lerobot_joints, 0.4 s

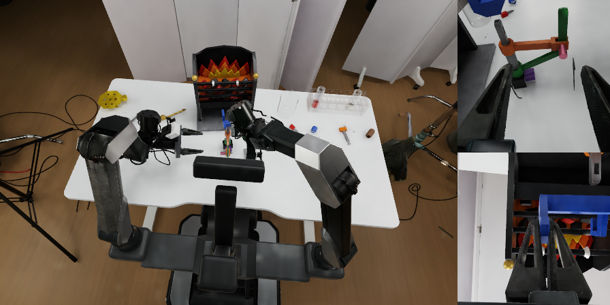R joints 48 116 -88 22 -26 -152, 365 -31 190, 74 14 -66, -19 98 0, 7. L joints -10 117 -30 -56 -68 35, 310 122 136, 16 -97 -19, -98 -13 -14, 60. Camera -163 -15 902, 50 3 -87, 8 -100 1
{"right_j1.pos": 48.5, "right_j2.pos": 116.0, "right_j3.pos": -88.4, "right_j4.pos": 22.0, "right_j5.pos": -26.1, "right_j6.pos": -152.4, "right_grip.pos": 7, "left_j1.pos": -10.1, "left_j2.pos": 116.6, "left_j3.pos": -30.1, "left_j4.pos": -56.4, "left_j5.pos": -68.2, "left_j6.pos": 35.2, "left_grip.pos": 64}

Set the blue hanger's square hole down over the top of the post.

{"right_j1.pos": 49.4, "right_j2.pos": 116.9, "right_j3.pos": -87.7, "right_j4.pos": 18.3, "right_j5.pos": -25.7, "right_j6.pos": -154.1, "right_grip.pos": 0, "left_j1.pos": -10.1, "left_j2.pos": 116.6, "left_j3.pos": -30.1, "left_j4.pos": -56.4, "left_j5.pos": -68.2, "left_j6.pos": 35.2, "left_grip.pos": 64}
